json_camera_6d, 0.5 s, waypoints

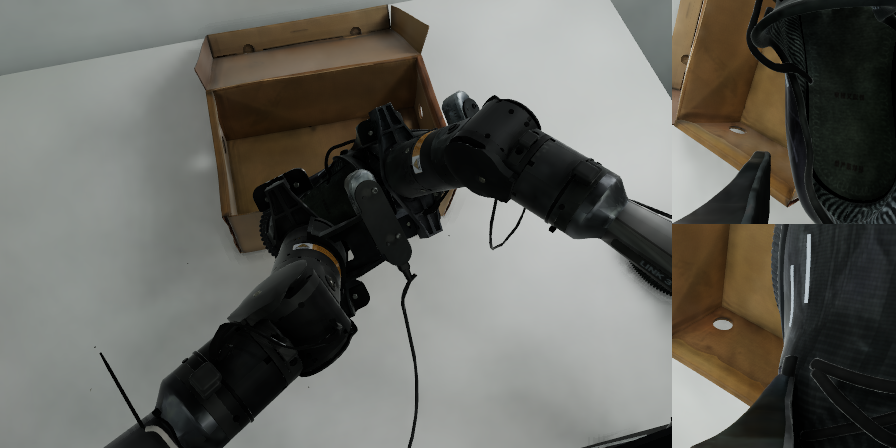R 49 -49 686, -37 7 93, 39 92 8, 81. L -21 8 621, 2 -26 97, 45 87 23, 100. Camera 810, 0 -43 -90
{"right": {"position": [0.049, -0.049, 0.686], "rotation": [0.847, -0.386, 0.365, 0.385, 0.919, 0.079], "gripper": 0.081}, "left": {"position": [-0.021, 0.008, 0.621], "rotation": [0.894, -0.428, -0.131, 0.447, 0.865, 0.227], "gripper": 0.100}}

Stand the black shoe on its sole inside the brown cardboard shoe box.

{"right": {"position": [0.049, -0.050, 0.686], "rotation": [0.847, -0.386, 0.365, 0.385, 0.919, 0.079], "gripper": 0.041}, "left": {"position": [-0.013, -0.012, 0.667], "rotation": [0.890, -0.431, -0.151, 0.456, 0.859, 0.234], "gripper": 0.100}}
